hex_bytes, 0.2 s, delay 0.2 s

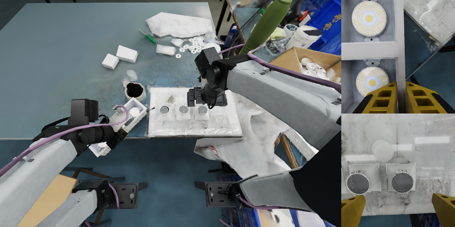R 137 459 277, 3 97 23, 100 -3 1, 87. L -196 508 168, 27 90 36, 76 3 -65, 9. Camera 556, 0 90 44, 100 0 0

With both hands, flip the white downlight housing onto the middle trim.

7C87267528EB82B84F001800800800800800800FFF
